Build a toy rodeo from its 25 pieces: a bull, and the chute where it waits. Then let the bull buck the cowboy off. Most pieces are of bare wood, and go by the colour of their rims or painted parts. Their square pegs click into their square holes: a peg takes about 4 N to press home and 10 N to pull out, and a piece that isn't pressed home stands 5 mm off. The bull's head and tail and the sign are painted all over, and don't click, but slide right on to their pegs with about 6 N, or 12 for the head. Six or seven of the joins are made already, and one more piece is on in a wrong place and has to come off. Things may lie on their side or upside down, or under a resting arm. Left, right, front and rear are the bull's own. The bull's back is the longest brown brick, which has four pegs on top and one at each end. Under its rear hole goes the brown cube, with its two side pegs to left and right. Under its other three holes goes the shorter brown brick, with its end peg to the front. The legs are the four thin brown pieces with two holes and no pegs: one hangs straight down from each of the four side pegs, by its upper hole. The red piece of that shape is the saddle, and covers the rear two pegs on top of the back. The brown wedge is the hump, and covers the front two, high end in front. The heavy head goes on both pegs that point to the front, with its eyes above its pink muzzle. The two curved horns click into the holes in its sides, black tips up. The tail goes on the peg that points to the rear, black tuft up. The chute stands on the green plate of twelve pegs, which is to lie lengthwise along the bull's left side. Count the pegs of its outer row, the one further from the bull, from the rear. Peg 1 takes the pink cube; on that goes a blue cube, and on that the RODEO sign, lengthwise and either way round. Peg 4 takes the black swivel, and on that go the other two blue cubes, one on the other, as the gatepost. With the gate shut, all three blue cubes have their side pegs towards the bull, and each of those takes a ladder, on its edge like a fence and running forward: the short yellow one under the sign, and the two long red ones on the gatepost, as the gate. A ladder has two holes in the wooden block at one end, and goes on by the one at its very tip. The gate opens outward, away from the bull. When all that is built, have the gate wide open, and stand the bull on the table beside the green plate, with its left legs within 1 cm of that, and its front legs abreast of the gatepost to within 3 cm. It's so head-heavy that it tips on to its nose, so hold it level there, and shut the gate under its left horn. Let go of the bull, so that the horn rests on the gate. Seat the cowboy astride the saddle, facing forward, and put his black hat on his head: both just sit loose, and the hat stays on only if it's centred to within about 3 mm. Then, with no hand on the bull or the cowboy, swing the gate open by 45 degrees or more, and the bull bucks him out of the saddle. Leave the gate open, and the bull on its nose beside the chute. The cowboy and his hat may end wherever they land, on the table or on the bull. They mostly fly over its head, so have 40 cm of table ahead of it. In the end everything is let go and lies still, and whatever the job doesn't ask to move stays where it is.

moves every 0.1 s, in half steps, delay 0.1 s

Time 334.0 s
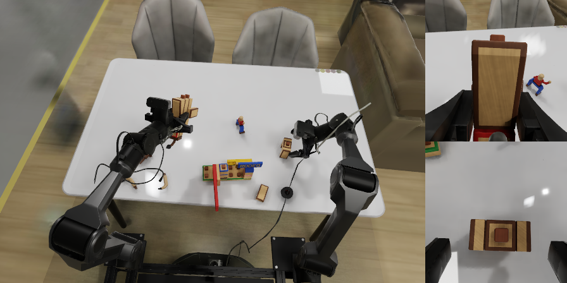C560 R577724375451586515522495597085 L472675377535547581593493464031

R487540510493502499500
R491532511
R494524513
R494524513
R495520509
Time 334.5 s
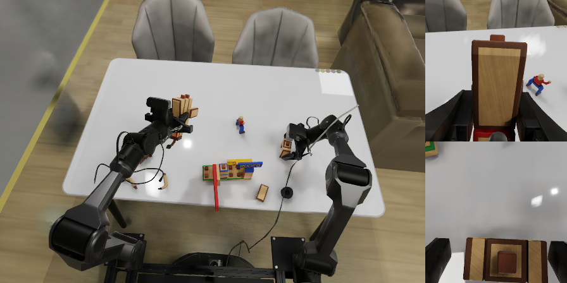C560 R573731375451586511522500598085 L472675377535547581593493464031

R496518507
R496516507
R495518509
R494520510
R495520509
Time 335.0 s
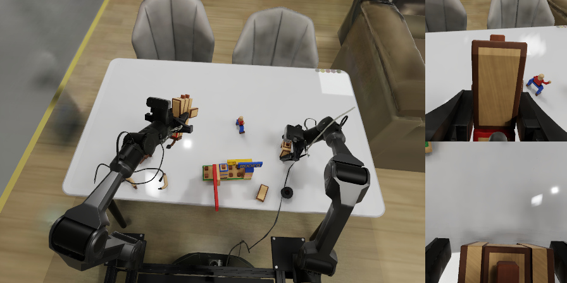C560 R572735376451587511522500597085 L472675377535547581593493464031

R496514507
R500508506
R502504507503502500460
R503504505503502500460
R503504505503502500460
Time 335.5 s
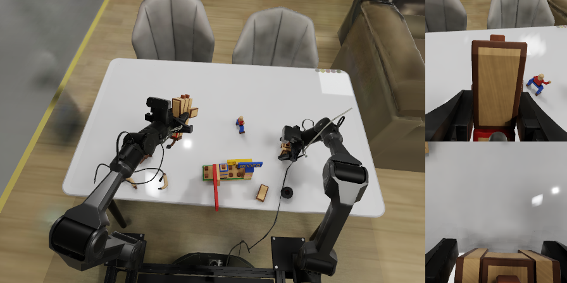C560 R570736376451587511522500597068 L472675377535547581593493464031

R503504505501502498460
R505504504501502498460
R505504504501502498460
R505504504
R503504503
R503504503
R502504501
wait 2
R500484500
R501464498
R503448508497508497490
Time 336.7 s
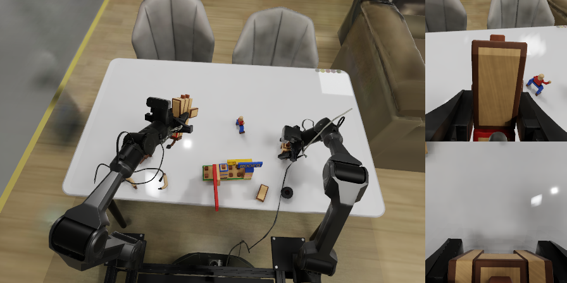C560 R570736376451586512523500597063 L472675377535547581593493464031

R509432521497516495490
R511428530494526492490
R511434536492534491490
R513446540492540491490
R513454543492544491490
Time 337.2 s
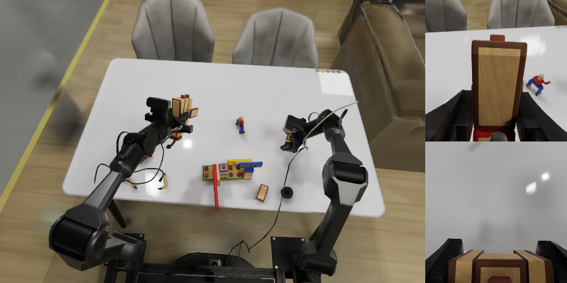C560 R574727384460590519543501590063 L472675377535547581593493464031

R515464544494546492490
R516468546495546493490
R518470547500546494490
R518470550504548493490
R517472554508548494490
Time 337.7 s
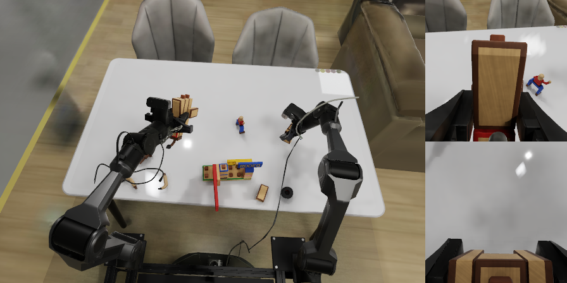C560 R576726391469592523567504574063 L472675377535547581593493464031

R517470560511548494490
R519472564514548496490
R521474565517550496490
R519476567520550499490
R519476569523548498490
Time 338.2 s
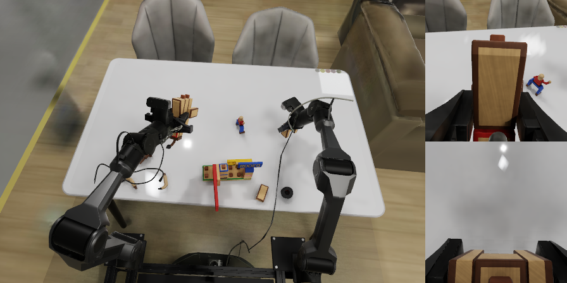C560 R578729400480593531588503548063 L472675377535547581593493464031

R517476572524548500490
R517476572527546499490
R514466557525532498490
R512468547524522497490
R510468543524514494490
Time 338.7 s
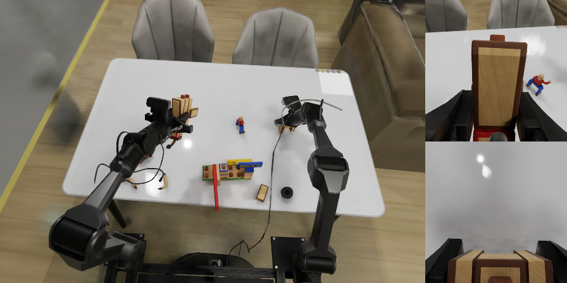C560 R579735408488591540598504520063 L472675377535547581593493464031

R510472540524512494490
R511472536521510494490
R511476528518506494490
R510484522514502493490
R510488519512500492490
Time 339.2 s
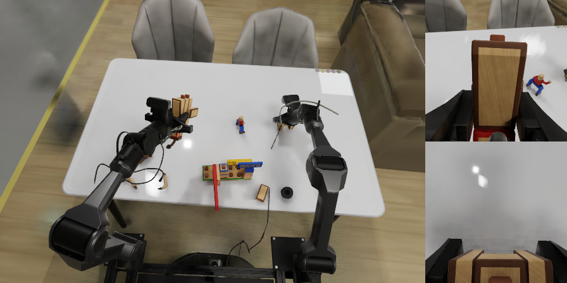C560 R579736412491588546599504513063 L472675377535547581593493464031

R510494516512500492490
R508498515509500492490
R510498513509500492490
R508496512507500492490
R509496511507500492490
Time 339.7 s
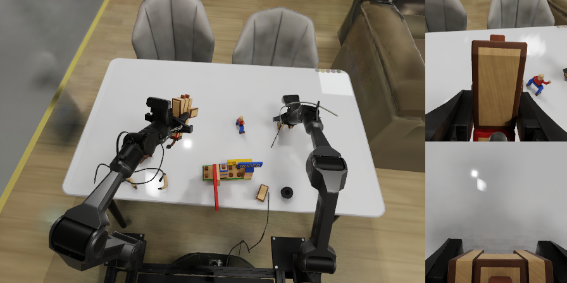C560 R579736413491587548599503513063 L472675377535547581593493464031

R508496509507500492490
R508496509505500494490
R508496509505500494490
R508496509507498492490
R508496509505500494490
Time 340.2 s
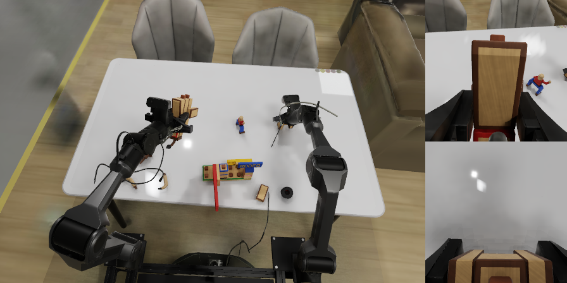C560 R579736413492587549599502512063 L472675377535547581593493464031

R506496508504500495490
R506496505
R506496505
R506496505
R506496505
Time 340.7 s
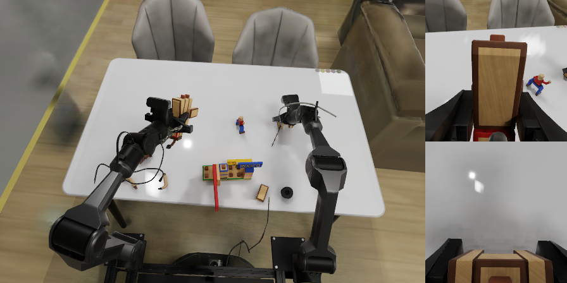C560 R579736414493586550599501513063 L472675377535547581593493464031

R505496504
R506496502
R504498501
R504498501
R503498500
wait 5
R503498500500500500517
R503498500500500500517
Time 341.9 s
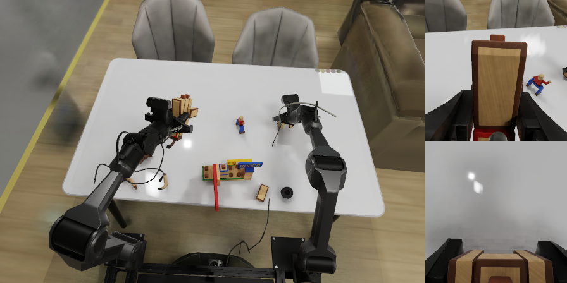C560 R579736414493586550599500513064 L472675377535547581593493464031

R502498501500500500515
R496484505
R491472508506498500500
R491472508506498500500
R491474508506498500500
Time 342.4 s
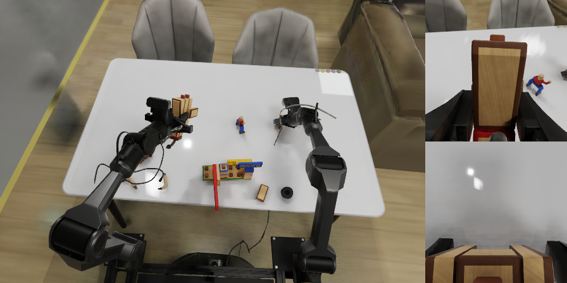C560 R581739413494588548599501512079 L472675377535547581593493464031

R491468513
R490464518
R490462521
R493470520
R494472516
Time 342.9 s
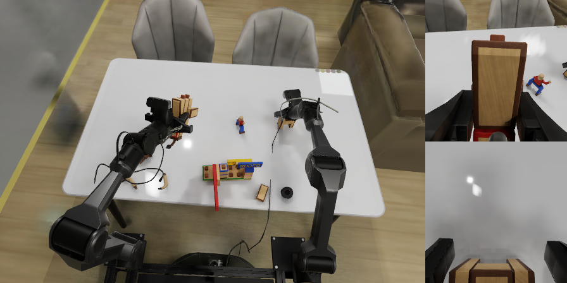C560 R580730418494585552599499513079 L472675377535547581593493464031

R495468515496500502500
R495444512502502501500
R497420510504502501500
R502398504510504501500
R506386500513504500500
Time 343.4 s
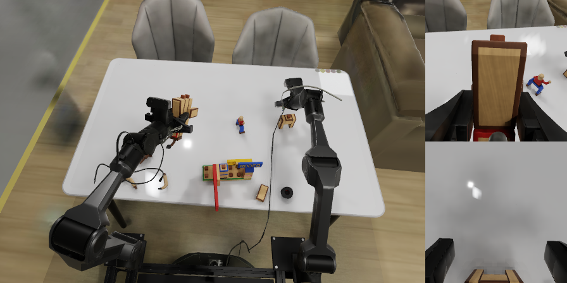C560 R579715423494583556599499512079 L472675377535547581593493464031

R528396501518514497500
R550402506524524494500
R573426510529532491505
R588438515535534487505
R593450511540530487500
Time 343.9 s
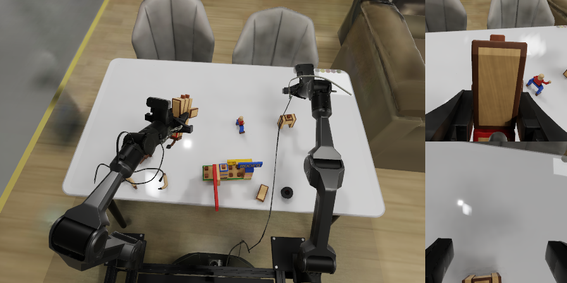C560 R587697424506574567600493498083 L472675377535547581593493464031

R591454507544526485500
R575460493547518485500
R558464484550510485500
R529478469547496488500
R503488460548484491500
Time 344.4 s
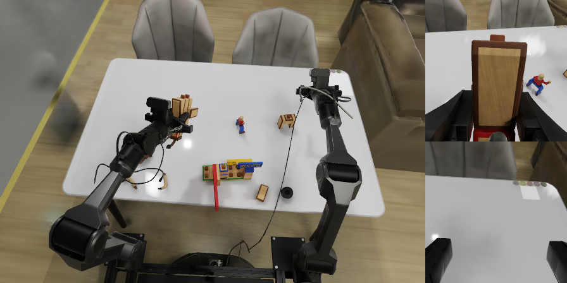C560 R600693421521556580598487484083 L472675377535547581593493464031

R478504452539476497500
R459514449534472503500
R456518457527472505500
R451526458522472508500
R450532457519474511505
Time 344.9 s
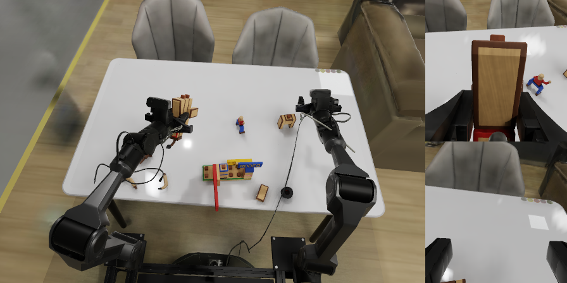C560 R596696409509538592599489495083 L472675377535547581593493464031

R445540453517474514505
R447550454515476516500
R450556457513476516500
R454558458511478518500
R468570470510484513500
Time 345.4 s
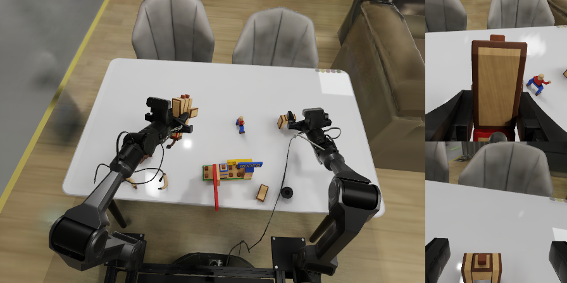C560 R585705399491531595599496510087 L472675377535547581593493464031

R480584483508490512500
R491584492506496508500
R503586497505502507500
R508578499503504505500
R510566501505504504500
